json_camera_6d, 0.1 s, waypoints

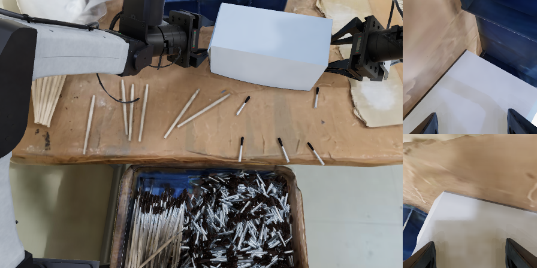R 275 -169 605, -59 -6 80, -24 97 -10, 59. L 16 -215 631, 73 -27 63, 11 -86 -50, 58. Camera 553, -2 -39 -92
{"right": {"position": [0.275, -0.169, 0.605], "rotation": [0.771, 0.250, 0.585, -0.236, 0.966, -0.101], "gripper": 0.059}, "left": {"position": [0.016, -0.215, 0.631], "rotation": [-0.680, -0.430, 0.594, 0.112, -0.861, -0.496], "gripper": 0.058}}

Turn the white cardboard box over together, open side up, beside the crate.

{"right": {"position": [0.265, -0.181, 0.578], "rotation": [0.753, 0.240, 0.612, -0.214, 0.970, -0.116], "gripper": 0.059}, "left": {"position": [0.021, -0.228, 0.602], "rotation": [-0.661, -0.441, 0.607, 0.122, -0.861, -0.493], "gripper": 0.059}}
